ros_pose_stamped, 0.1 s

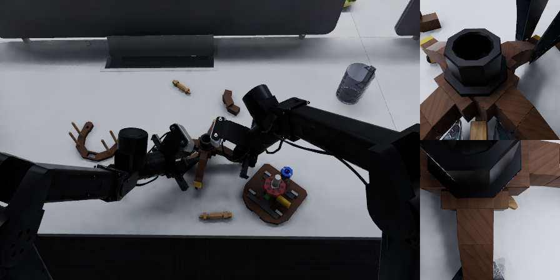R 386 -47 35, 13 43 -89, 96 -27 1, 18. L 385 61 41, 45 -75 -48, -86 -50 -2, 24. Camera 4 4 707, 54 2 -84, -1 -100 -3
right_pose: {position: {x: 0.3860, y: -0.0467, z: 0.0352}, orientation: {x: -0.774, y: -0.589, z: -0.186, w: 0.136}}
right_gripper: {position: 0.0178}
left_pose: {position: {x: 0.3854, y: 0.0608, z: 0.0405}, orientation: {x: 0.744, y: -0.431, z: 0.447, w: 0.249}}
left_gripper: {position: 0.0238}

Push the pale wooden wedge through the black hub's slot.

right_pose: {position: {x: 0.3848, y: -0.0440, z: 0.0362}, orientation: {x: -0.770, y: -0.591, z: -0.191, w: 0.144}}
right_gripper: {position: 0.0327}
left_pose: {position: {x: 0.3844, y: 0.0604, z: 0.0407}, orientation: {x: 0.742, y: -0.433, z: 0.446, w: 0.250}}
left_gripper: {position: 0.0252}
